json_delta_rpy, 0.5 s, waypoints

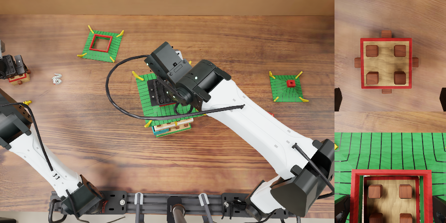R 298 19 220, 42 18 -89, 25 -96 -8, 76. L 432 589 73, 35 11 -93, 34 -94 1, 94. Camera -7 14 837, 36 2 -93, 2 -100 -1

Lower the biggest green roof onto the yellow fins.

{"right": {"position": {"x": -5.8, "y": 3.2, "z": -13.7}, "rotation": {"roll": -3.1, "pitch": -3.9, "yaw": 0.9}, "grip": 0.37}, "left": {"position": {"x": 0.0, "y": -0.1, "z": -0.1}, "rotation": {"roll": -0.1, "pitch": 0.0, "yaw": 0.0}, "grip": 1.00}}
